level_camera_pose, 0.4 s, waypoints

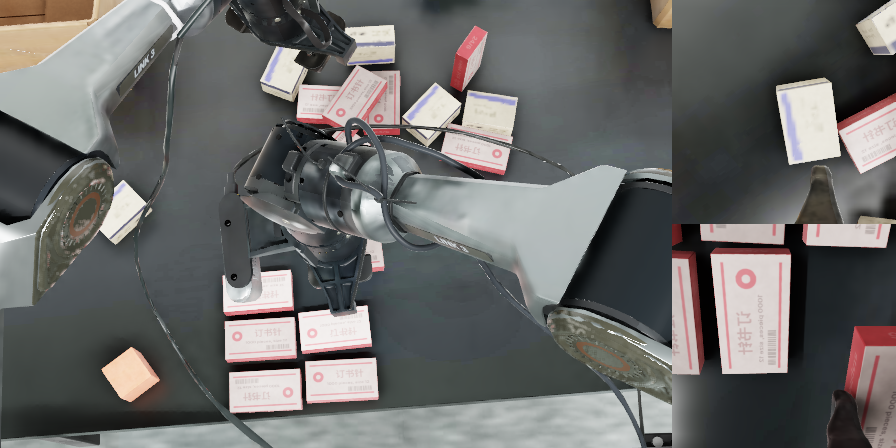R -22 781 226, 13 99 5, -12 -3 99, 37. L -68 743 421, 8 99 13, 84 0 -54, 52. Camera 853, -4 95 31, 100 4 0
R494695306513599505488497599037 L483686355508599513584500446052

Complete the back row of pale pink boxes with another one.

R491700303515599502493499600031 L483685356509599514584500446051
